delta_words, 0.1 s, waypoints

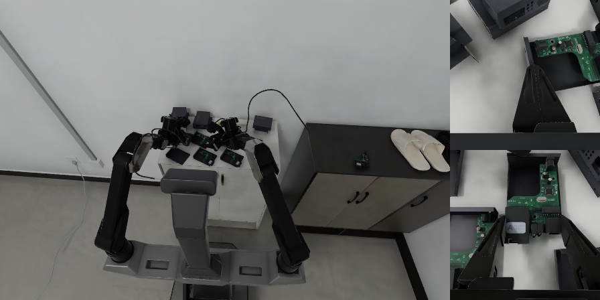R -78 900 730, -72 56 41, 49 0 87, 59. L -168 898 765, 51 59 62, 77 0 -64, 0. Camera 934, 0 80 60, 100 0 0

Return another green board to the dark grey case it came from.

R left 2 down 9 away 3 tipaway 1 close 14 L right 0 tipaway 0
